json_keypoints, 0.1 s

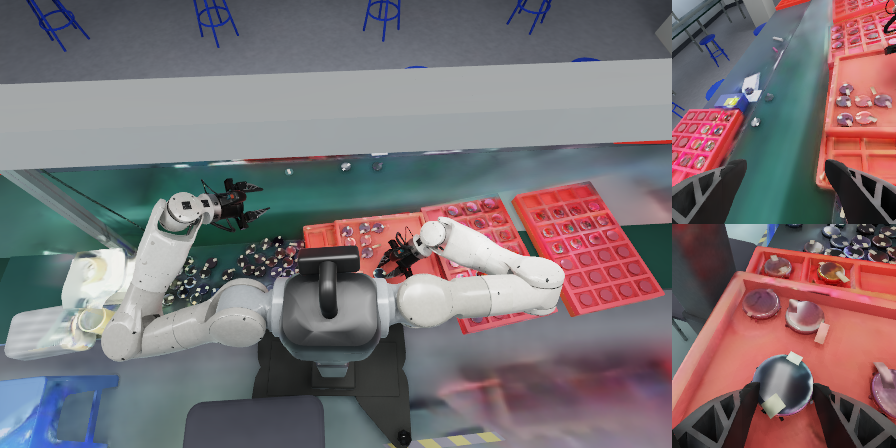R 202 -189 111, -20 64 -74, 95 31 1, 38. L 358 192 372, 44 -70 -57, -89 -29 -35, 57. Camera -195 0 1253, 46 -3 -89, -6 -100 0
{"right": {"points": [226.2, -265.3, 200.6, 174.6, -197.9, 110.9, 229.9, -179.8, 111.6]}, "left": {"points": [305.2, 275.9, 439.4, 324.0, 181.3, 358.3, 392.5, 203.3, 384.9]}}

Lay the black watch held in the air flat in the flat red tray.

{"right": {"points": [204.1, -265.9, 192.5, 167.8, -188.3, 107.8, 186.8, -182.1, 107.7]}, "left": {"points": [305.3, 275.8, 439.6, 323.3, 181.1, 358.2, 393.2, 203.5, 385.2]}}
